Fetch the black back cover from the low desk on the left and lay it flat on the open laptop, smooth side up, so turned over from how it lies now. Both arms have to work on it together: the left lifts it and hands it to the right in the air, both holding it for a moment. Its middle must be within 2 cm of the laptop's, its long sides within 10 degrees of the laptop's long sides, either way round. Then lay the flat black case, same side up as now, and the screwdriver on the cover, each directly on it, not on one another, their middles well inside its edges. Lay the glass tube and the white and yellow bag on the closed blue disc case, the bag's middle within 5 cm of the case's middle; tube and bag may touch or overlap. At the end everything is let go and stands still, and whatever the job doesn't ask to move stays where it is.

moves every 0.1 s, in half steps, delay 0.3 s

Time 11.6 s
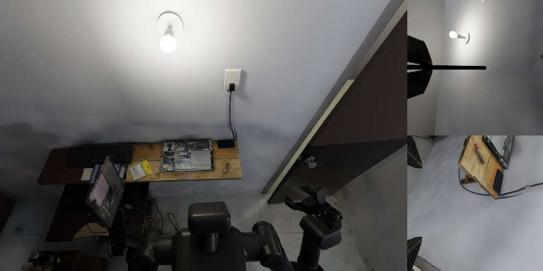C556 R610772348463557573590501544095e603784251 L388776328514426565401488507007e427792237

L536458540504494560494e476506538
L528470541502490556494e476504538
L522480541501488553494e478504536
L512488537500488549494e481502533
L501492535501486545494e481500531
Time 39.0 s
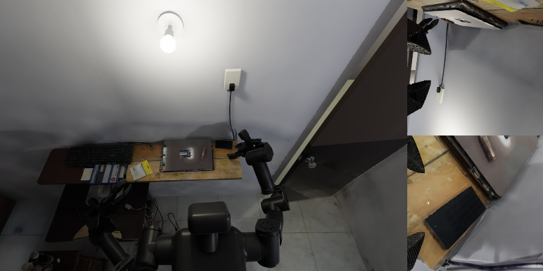C556 R539804422441573533563516576085e587775327 L403764354560482578470405501041e415794257

R492494509500506500500
R490494508
R491494506502502500500
R495494505
R493496503500504500500
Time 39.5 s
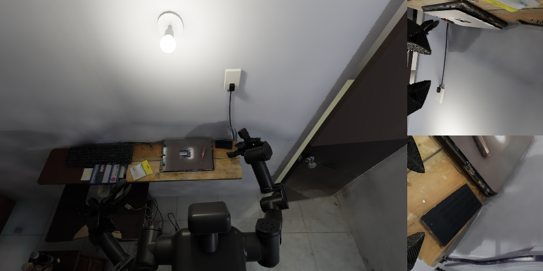C556 R539802424442573536566516573085e586774329 L403764354560482578470405501041e415794257

R495496505e483504505
R493494505
R491496504500502502500
R495496505
R495496505
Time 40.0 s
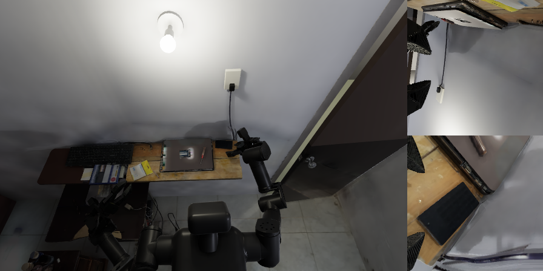C556 R538801425444574537568516572085e584774329 L403764354560482578470405501041e415794257

R495496505502504500500
R495496505
R491496502
R495498503500502500500
R497496505
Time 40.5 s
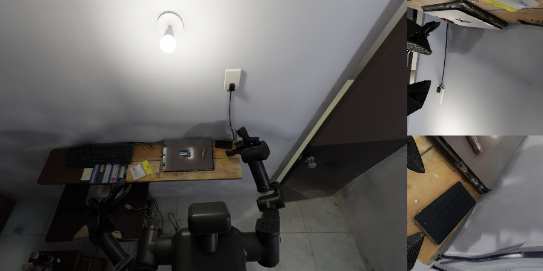C556 R537801426444573539569516570085e582774330 L403764354560482578470405501041e415794257

R495498503500502500500
R497498503
R496498501
hold
hold
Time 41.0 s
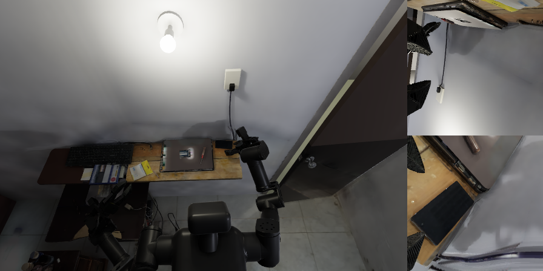C556 R537800426445573540570515569085e581774330 L403764354560482578470405501041e415794257

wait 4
R496502509500502500500
R492504519500504498500
R485502523500504498500
R480500524502504500500
R480498524502504500500
R482500525502504500500
R482498525502504498500
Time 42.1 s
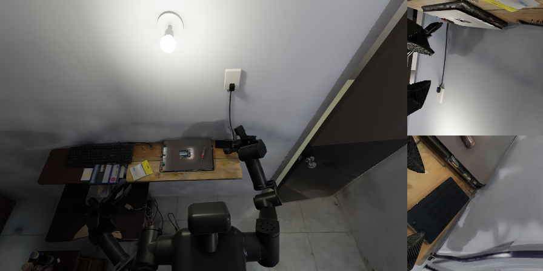C556 R535801430447574542573514567085e578773332 L403764354560482578470405501041e415794257

R482498525500504498500
R482498525500504500500
R482498527502504500500
R488508518
R492516509
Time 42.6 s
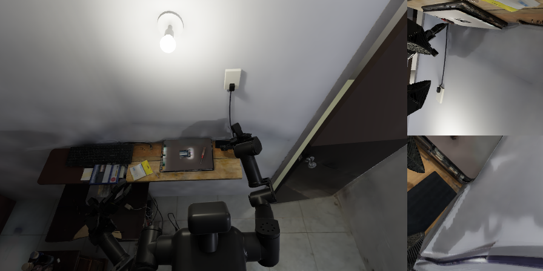C556 R531801436450574545576513564085e571771335 L403764354560482578470405501041e415794257

R499520504
R499518504e510498500
R500518502e513498499
R509516504
R506516501
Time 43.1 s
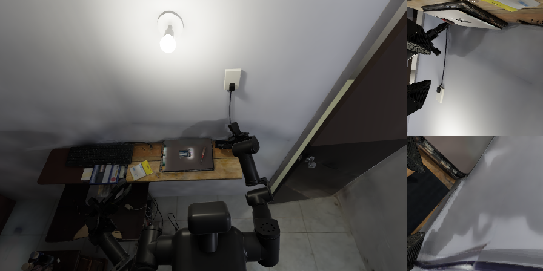C556 R528804440450573546577513563085e568771336 L403764354560482578470405501041e415794257

R502516498
R502510490502486498500
R504508482505474495500
R516510481506470493500
R516510481506468493500e559486494
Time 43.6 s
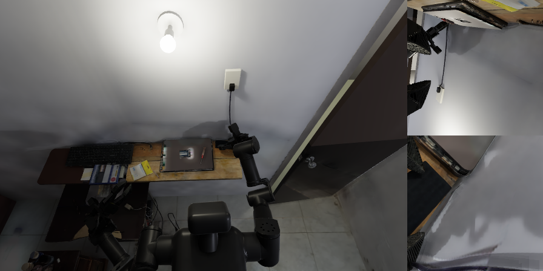C556 R528806440449573545575512565085e570771336 L403764354560482578470405501041e415794257

R518512483506470493500e554484495
R524510485506470491500
R520510484506470493500
R517508485506470493500
R524500495503484497483
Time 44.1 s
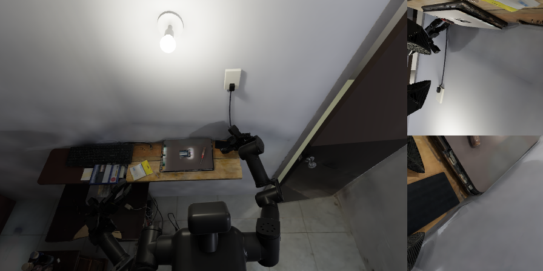C556 R528807435441573534554505584085e581769335 L403764354560482578470405501041e415794257

R527490506500496498483
R523490509500500498460
R515496507500500498460
R508498500498500500460
R507496497498500500460
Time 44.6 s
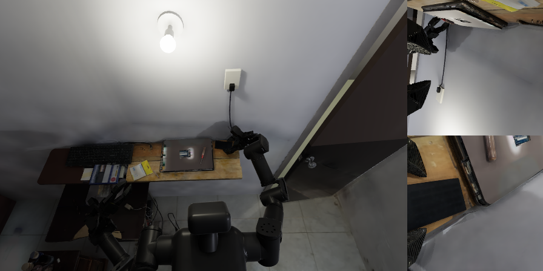C556 R532806434438574527540500592071e585766335 L403764354560482578470405501041e415794257

R505484495500502500460
R503474495
R503468495
R505470495
R505466497
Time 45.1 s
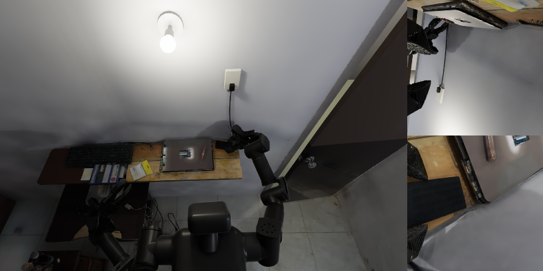C556 R533804434439574527540501591067e586765335 L403764354560482578470405501041e415794257

R505466497
R505466497
R503468497
R503468497
R502480498
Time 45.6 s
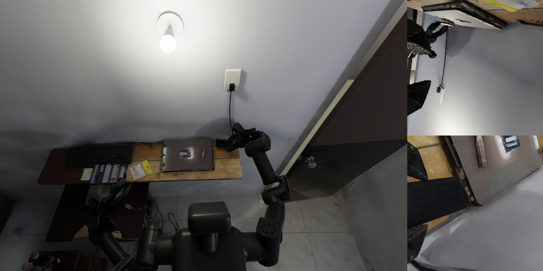C556 R533797432438574527541501591067e588763336 L403764354560482578470405501041e415794257

R504490501
R504498501
R504498501
hold
hold
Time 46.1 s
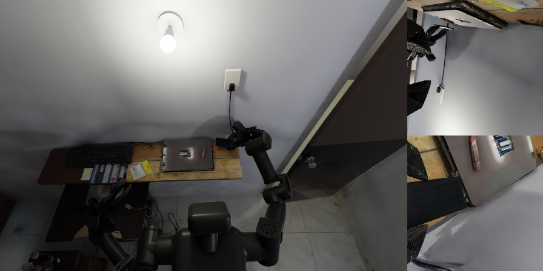C556 R533793432439574527540500591067e588762336 L403764354560482578470405501041e415794257

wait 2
R490496500502498500490e500498502
R465490499503494503490e494492507
R429480497505490503490e487484514
R397472493505486505490e479478520
R369466482505484505490e474470525
R359468472505482505490e472466527
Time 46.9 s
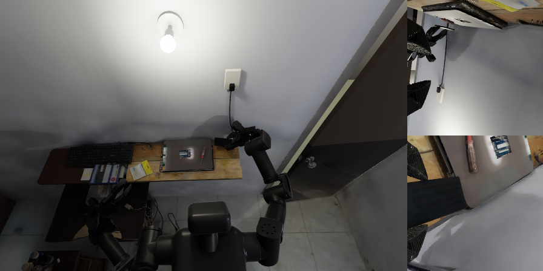C556 R529792431437573527539500592067e588761337 L403764354560482578470405501041e415794257

R355470459505480503490e472462527
R360478448504482501490e470460526
R371488436500484498490e470458524
R386500431499486496490e471458522
R406508431498488491490e472458518
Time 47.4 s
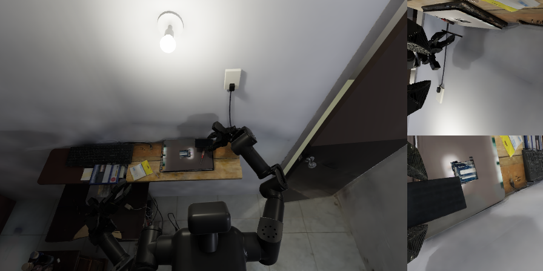C556 R497785425430569520526498597067e582753343 L403764354560482578470405501041e415794257

R428514436498490491490e474462517
R446514446498492491490e479468512
R466516460498494491490e484476509
R479510475499496494490e489484506
R492504490e496494501
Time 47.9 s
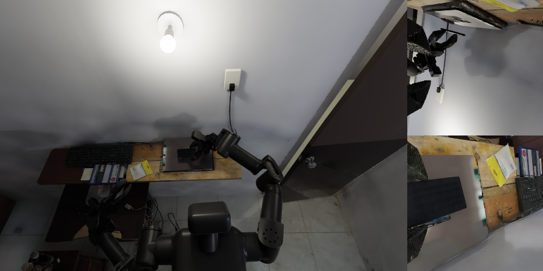C556 R473787408431572511516500599067e576744347 L403764354560482578470405501041e415794257

hold
hold
R497500497
R497500497
hold
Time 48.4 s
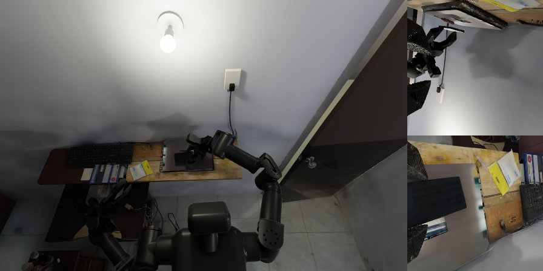C556 R469788404434574509514500599067e574741348 L403764354560482578470405501041e415794257

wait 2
R500512500
R500524500
R500522498
R502522498
R502526502
R502522500
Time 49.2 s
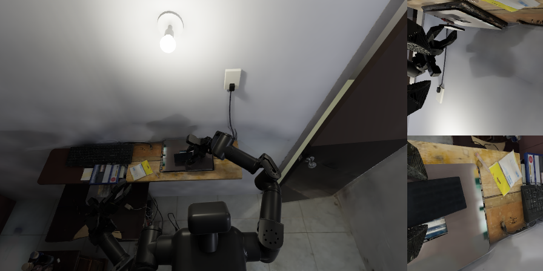C556 R469791404434574509513500599067e574742348 L403764354560482578470405501041e415794257

R504524501
R502526502502500500490
R504524501
R506516501
R503510503
